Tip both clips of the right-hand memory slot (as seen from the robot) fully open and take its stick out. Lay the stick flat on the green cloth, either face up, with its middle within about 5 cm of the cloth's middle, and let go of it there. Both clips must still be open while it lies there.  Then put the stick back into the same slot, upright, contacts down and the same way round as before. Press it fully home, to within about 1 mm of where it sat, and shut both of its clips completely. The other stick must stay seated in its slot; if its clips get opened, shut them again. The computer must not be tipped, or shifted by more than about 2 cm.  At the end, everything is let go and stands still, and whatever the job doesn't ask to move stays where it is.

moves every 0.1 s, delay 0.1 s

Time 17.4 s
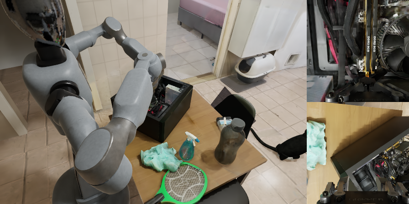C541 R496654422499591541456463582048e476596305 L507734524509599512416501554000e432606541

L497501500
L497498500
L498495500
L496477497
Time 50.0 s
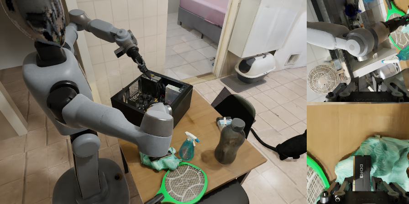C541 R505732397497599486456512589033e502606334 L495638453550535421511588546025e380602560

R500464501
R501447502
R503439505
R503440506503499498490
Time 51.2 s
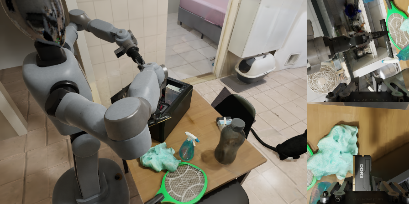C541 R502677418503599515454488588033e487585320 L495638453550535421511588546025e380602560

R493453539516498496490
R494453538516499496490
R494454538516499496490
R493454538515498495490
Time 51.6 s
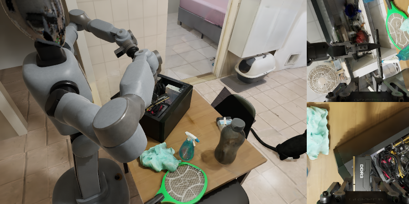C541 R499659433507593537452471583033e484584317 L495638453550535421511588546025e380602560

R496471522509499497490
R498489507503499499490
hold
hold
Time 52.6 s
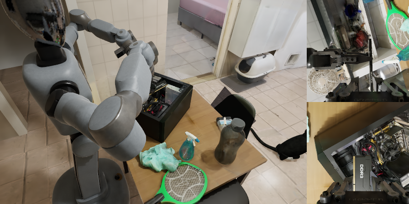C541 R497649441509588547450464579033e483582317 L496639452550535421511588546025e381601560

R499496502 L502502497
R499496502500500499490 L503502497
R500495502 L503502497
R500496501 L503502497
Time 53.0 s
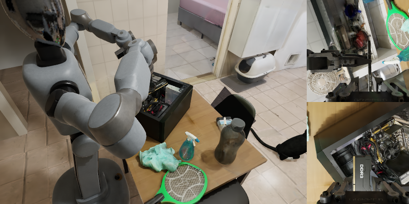C541 R497647442510588547450464579033e483581318 L496639450550535421511588546025e382601560

R500496502501500499490 L504502498
R500496502 L504503497
R499495502 L504503498
R499496502500501499490 L503502498
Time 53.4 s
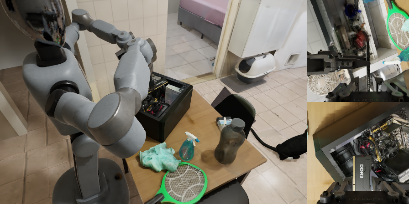C541 R497646443511587547450463579033e483581318 L497640449550535421511588546025e384601559

R499497502 L503502498
R498498502 L503502497
R498498502 L503502497
R498498502 L503502497
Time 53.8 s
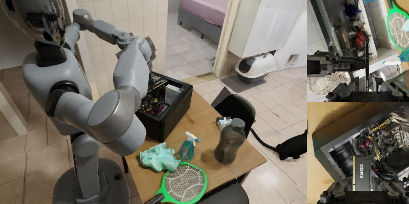C541 R497645443512587547451464579033e483580319 L498641447550535421511588546025e386601559

R499499503 L504502498
R499499503 L504502498
R499498503 L504502498
R498498502 L503502497
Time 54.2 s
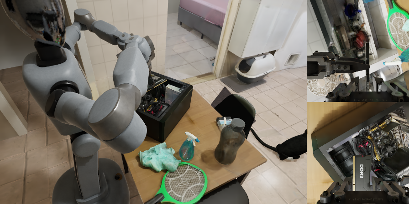C541 R496645444512587547451464579033e483579319 L499641446550535421511588546025e388600559

R499499502 L502502499
hold
hold
hold
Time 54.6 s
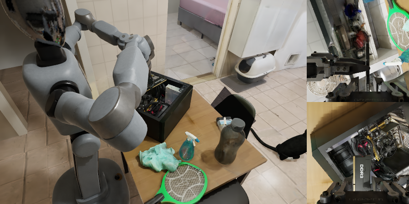C541 R496644445512587547451464579033e483578320 L499642445550535421511588546025e389600559

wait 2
L501500501500500500475
L501500501500500500475
L500500500500500500484
L499498499
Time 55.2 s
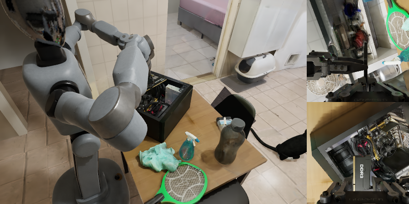C541 R496644445512587547451464579033e483578320 L500642446550536421511588546004e389601559

L499499499
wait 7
R500500499500500500515
R500500499500500500515
R500500499500500500513
R501499500500500500505 L502502502
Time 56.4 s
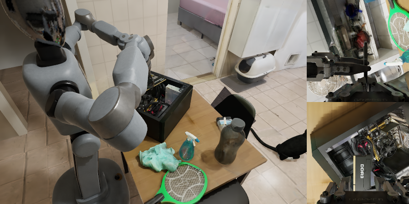C541 R495644445512587547451464579044e483578320 L499641445550535421511588546004e389601559

L502502502
L502501502
hold
hold
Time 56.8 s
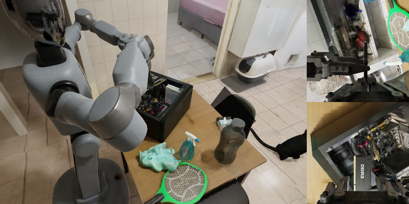C541 R496644445512587547451464579047e483578320 L500642445550535421511588546004e389601559

hold
R498486493501500497500
R496473486503500495500
R505463475505499490500
R514460465506500487500
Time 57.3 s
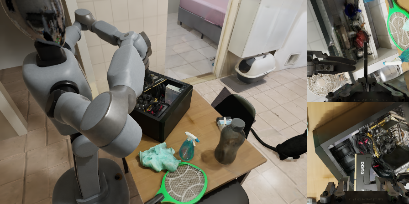C541 R496638441516586549449465578047e479581315 L500642445550535421511588546004e389601559

R519458460507501486500
R519458460507500487500
R512475477505500492500
R504490494503500498500
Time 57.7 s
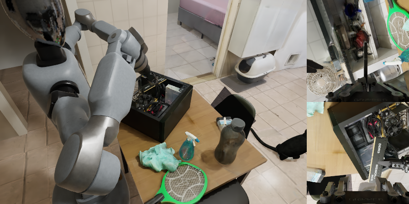C541 R503622426530577555443468576047e469594301 L500642445550535421511588546004e389600559

hold
hold
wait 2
L502503502501499501497e502500500
L508511507503497503497e505498499
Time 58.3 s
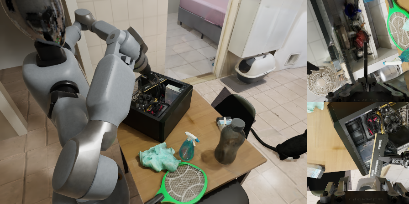C541 R503621425531576557442468575047e468596300 L500642446550536421510588547004e389600559

L516521514505494506497e510496498
L522532523508490509497e514495497
L525541531511488512497e517493496
L524548537513486514497e520491494
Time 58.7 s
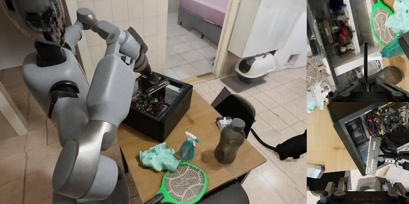C541 R503621425531576557442468575047e468596300 L506653453553548431496583555004e394599558

L521552545515484516497e522490493
L514554551516483518497e523490492
L506552554517483520497e524489490
L497549556517483521497e524489489
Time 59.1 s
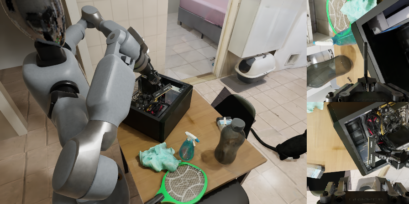C541 R503621425531576557442468575047e468596300 L513675471551575457463564567004e403595555

L489542556517483521497e523489489
L481535554516484521497e521489488
L476526547515485520497e520490488
L474519542513486518497e518491488
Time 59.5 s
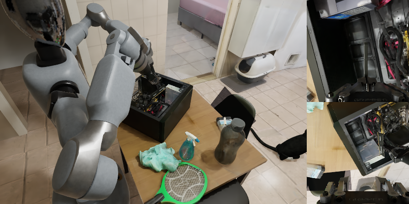C541 R503621425531576557442468575047e468596300 L506691493530594487432531566004e412590550

L474512534511489516497e516492489
L476506528509490514497e513493491
L482502518507493510497e510495493
L490501510504496506497e506498496
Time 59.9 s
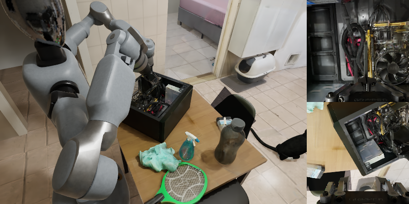C541 R503621425531576557442468575047e468596300 L495696506509599505418505557004e418587546

L496501503501498503497e503499498
hold
hold
hold
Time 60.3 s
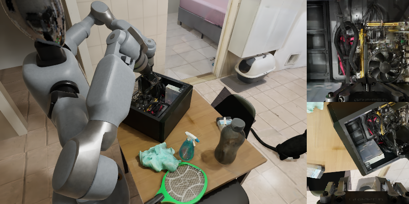C541 R503621425531576557442468575047e468596300 L494696508505600507417500555004e420588545

hold
L502518500e505509500
L504557499498500501497e517529499
L501589498497500502497e525546497
L494579499498500503497e520542497
L497537500e509521498
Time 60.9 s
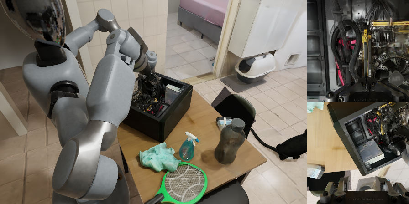C541 R503621425531576557442468575047e468596300 L495719507504600505417500556004e425597545

L502507500
L503499500
hold
hold
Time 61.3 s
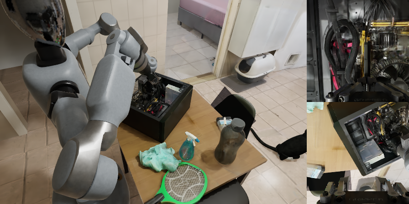C541 R503621425531576557442468575047e468596300 L494724507503600505417500555004e427602544

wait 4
L500504500
L500508500
L499510500
L498510501
L498507502
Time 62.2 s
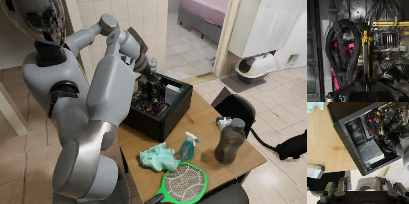C541 R503621425531576557442468575047e468596300 L495727506504600504417501556004e428603544

L498507502
L499507501
L499506501
L499505501
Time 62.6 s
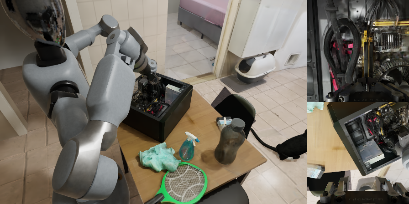C541 R503621425531576557442468575047e468596300 L495729507504600504417501556004e429604544

L499505501
L497504499e504496497
L497502498e504495497
L498500499
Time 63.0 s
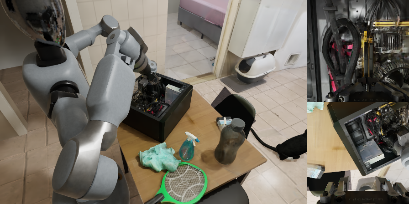C541 R503621425531576557442468575047e468596300 L494731506503600504417501555004e429604543

L498501499
L498502499
L498503499
L498503499499500501497
L498504500498500502497
L499505500497500502497
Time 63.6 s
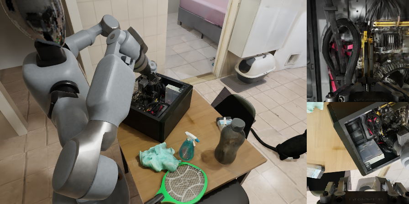C541 R503621425531576557442468575047e468596300 L494731506503600504417500555004e430604543

L499506500498499502497
L499506499498499502497e504499497
L499506499e504498496
L499506499
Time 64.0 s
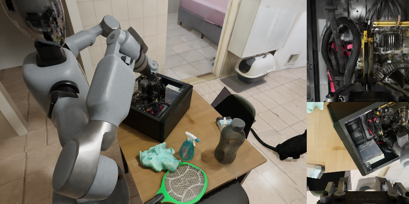C541 R503621425531576557442468575047e468596300 L494732507501600502416500555004e431605542

L499506499
L499506499
L499504499
L499504499
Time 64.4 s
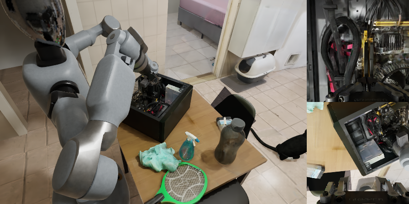C541 R503621425531576557442468575047e468596300 L494733507501600501416500555004e431604542

L499504499
L499504499
L499504499
L499504499
L499504499
L499504499
L499502499500500500514
L500500500500500500506
hold
L498499502
L499490501
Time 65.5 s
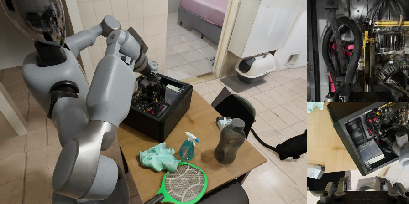C541 R503621425531576557442468575047e468596300 L495733506501600501416500555009e431604542

L499480501
L503475505
L505476508
L504486507
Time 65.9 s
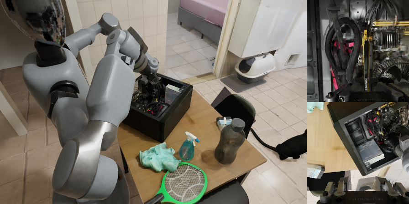C541 R503621425531576557442468575047e468596300 L495726507501600501417500555009e430601542

L502494504
hold
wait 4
L506503512504500498500e500503501
L522508536513500492500e501511502
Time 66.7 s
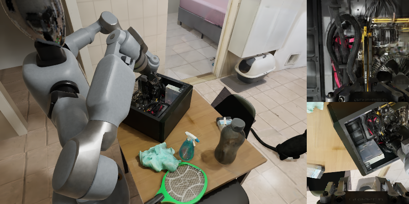C541 R503621425531576557442468575047e468596300 L497724510501600502417500555009e429600543

L534510552519500487500e501518503
L527507541515500489500e500516502
L512503517506499495500e500508501
L503501502
